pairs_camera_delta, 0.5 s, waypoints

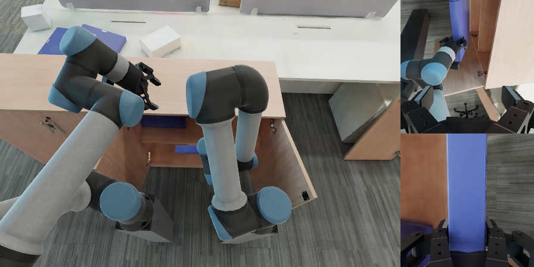R 49 85 1166, 9 13 99, -2 99 -12, 37. L -146 -128 752, 52 31 80, 2 -94 35, 85. Camera 1402, 2 -48 -88

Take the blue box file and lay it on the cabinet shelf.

R: position x=+12 y=+20 z=-3 rotation rx=+0.4 ry=+0.2 rz=+0.2 grip=-37 | L: position x=+0 y=+0 z=+0 grip=-1
